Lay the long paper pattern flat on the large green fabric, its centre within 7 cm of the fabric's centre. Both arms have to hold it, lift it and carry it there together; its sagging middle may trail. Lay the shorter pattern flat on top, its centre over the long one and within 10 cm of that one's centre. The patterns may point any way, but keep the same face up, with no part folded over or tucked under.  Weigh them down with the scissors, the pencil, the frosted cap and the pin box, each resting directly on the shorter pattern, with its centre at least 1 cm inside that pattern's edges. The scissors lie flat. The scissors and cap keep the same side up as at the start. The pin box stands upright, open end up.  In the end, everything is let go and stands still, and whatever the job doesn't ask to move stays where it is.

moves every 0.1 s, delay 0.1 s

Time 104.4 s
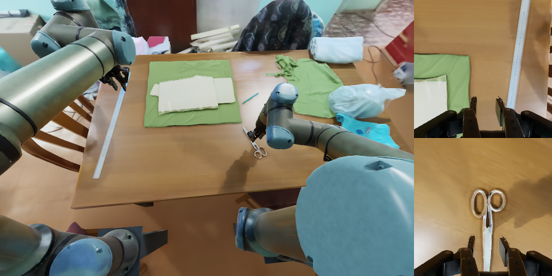C563 R566679336500600500411500454038 L415641374500600500401500490031

R501501498
R501501498
hold
hold
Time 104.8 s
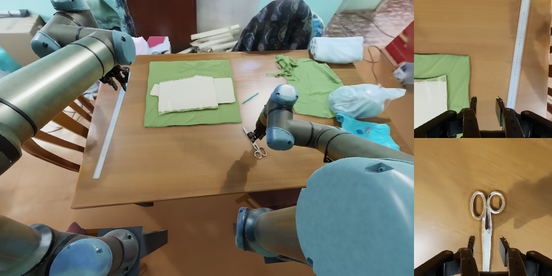C563 R566680335500600500411500454038 L415641374500600500401500490031

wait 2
R500504500
R500509499
R500513499
R500513499
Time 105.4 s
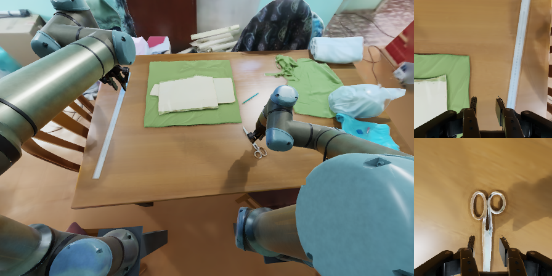C563 R566682335500600500411500454038 L415641374500600500401500490031

R500513499
R500513499
R500510500
R500507500
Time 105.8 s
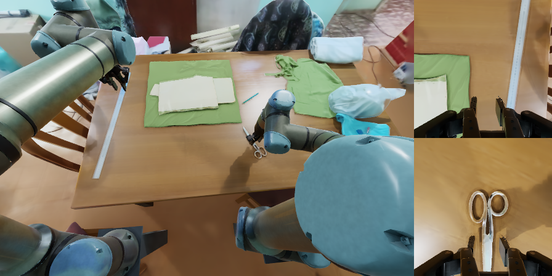C563 R566686335500600500411500454038 L415641374500600500401500490031

R500503500499500500462
R500502499499500500462
R500501500500500500463
R500501500500500500478
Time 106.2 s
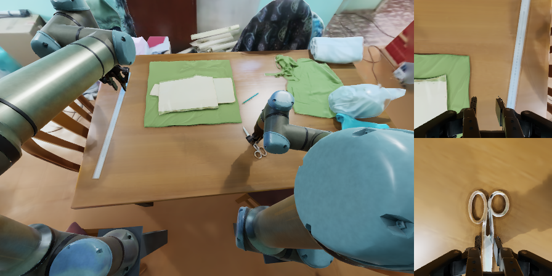C563 R566687335500600500411500454006 L415641374500600500401500490031

R500501500500500500493
hold
R499484501
R497469502
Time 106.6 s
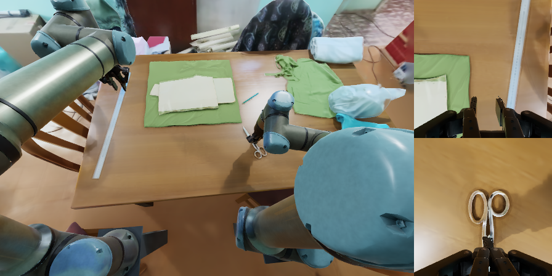C563 R566686335500600499411500454000 L415641374500600500401500490031

R493459506
R489464507
R491479506
R496491503
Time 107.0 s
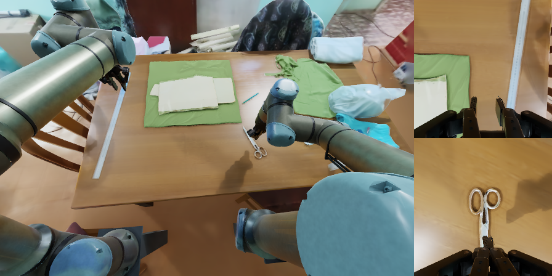C563 R563673337500600500411500454000 L415641374500600500401500490031

hold
hold
hold
R500500500500500500538
R501501500500500500538
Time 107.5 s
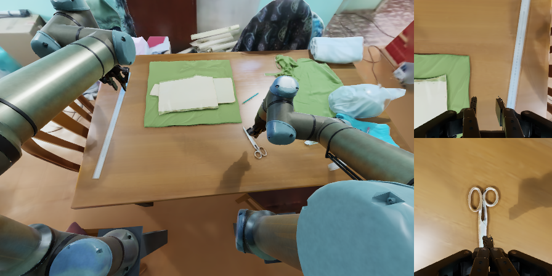C563 R563673337500600500411500454001 L415641374500600500401500490031

R501502500500500500537
R501503499500500500525
R501504498500500500513
R501503498
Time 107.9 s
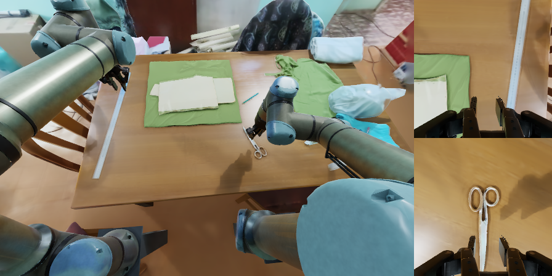C563 R563674337500600500411500454038 L415641374500600500401500490031

R501503499
R501503499
R502503499
R502503499
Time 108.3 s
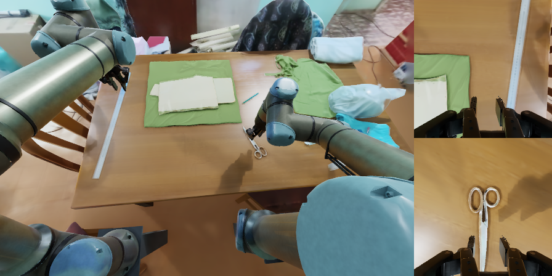C563 R564675337500600500411500454038 L415641374500600500401500490031

R501503499
R501503499
R501503498
R502503498
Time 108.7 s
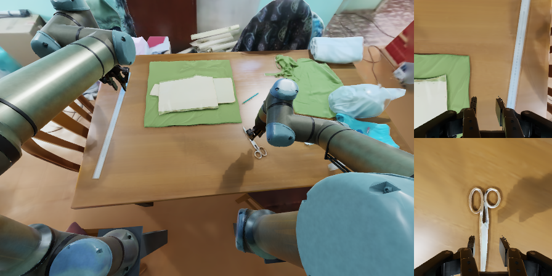C563 R564676337500600500411500454038 L415641374500600500401500490031

R501504498
R501503499
R501503499
R501503499
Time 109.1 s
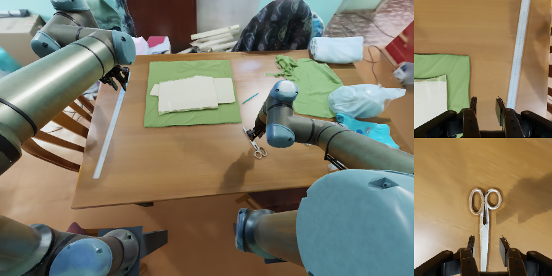C563 R564677336500600500411500454038 L415641374500600500401500490031

R501503499
R501503499
R502503499
R502503498
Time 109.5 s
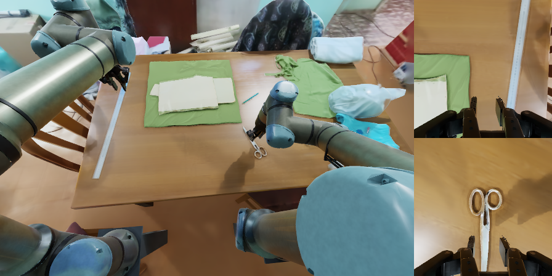C563 R565677336500600500411500454038 L415641374500600500401500490031

R501503498
R501503499
R501503499
R501503499
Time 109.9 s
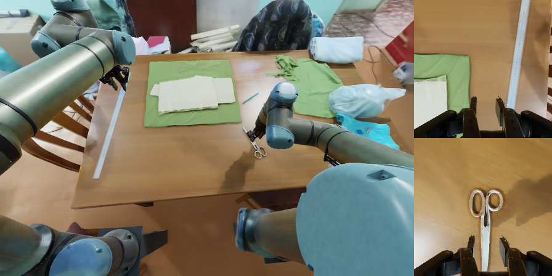C563 R565678336500600500411500454038 L415641374500600500401500490031

R501503498
R501503499
R501503499
R501503499
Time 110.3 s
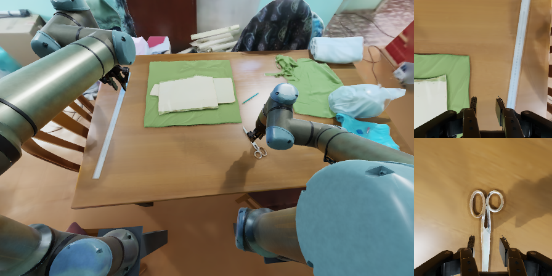C563 R565679336500600500411500454038 L415641374500600500401500490031

R501504499
R501503499
R501503499
R501503499
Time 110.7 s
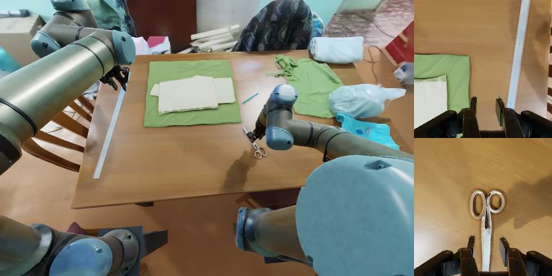C563 R566680336500600500411500454038 L415641374500600500401500490031

R501503499
R501503499
R501503499
R501504499
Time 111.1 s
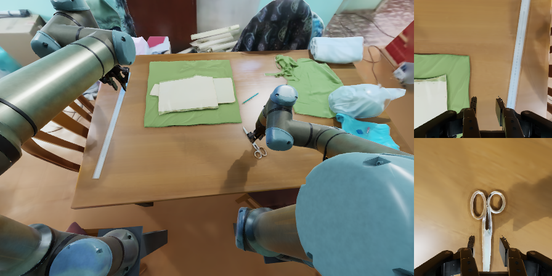C563 R566681336500600500411500454038 L415641374500600500401500490031

R501504499
R501503499
R500503499
R500503499
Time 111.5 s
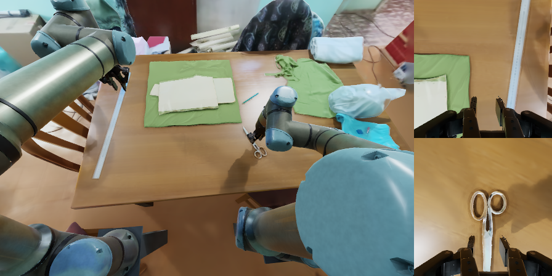C563 R566682336500600500411500454038 L415641374500600500401500490031

R500503499
R500503499
R500503499
R500504499
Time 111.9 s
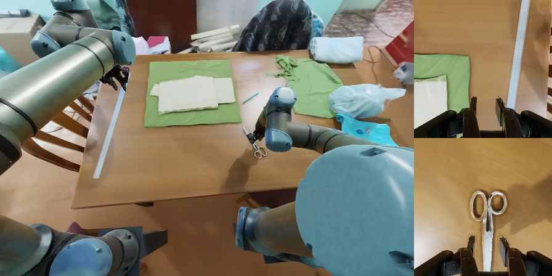C563 R566683335500600500411500454038 L415641374500600500401500490031

R500504499
R500503499
R500503499
R500503499
